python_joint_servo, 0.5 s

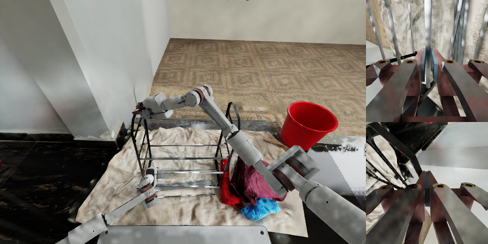R joints 152 -101 -128 -64 45 63 -103, 661 202 561, 43 71 -55, 29 47 84, 0. L joints -92 -89 143 -85 28 66 29, 588 151 176, 58 0 -82, -82 -1 -58, 8. Torso joints 106. Base. Camera 113 1 1051, 71 0 -71, 0 -100 0
right.servo_j([2.657, -1.757, -2.240, -1.119, 0.794, 1.095, -1.792])
right.gripper.move(0.000)
left.servo_j([-1.608, -1.556, 2.504, -1.487, 0.491, 1.160, 0.499])
left.gripper.move(0.008)
torso.move(0.106)
base.move(0.000, 0.000, 0.000)

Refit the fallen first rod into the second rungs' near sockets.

right.servo_j([2.668, -1.762, -2.244, -1.109, 0.790, 1.116, -1.790])
left.servo_j([-1.609, -1.560, 2.504, -1.484, 0.495, 1.161, 0.499])
left.gripper.move(0.022)
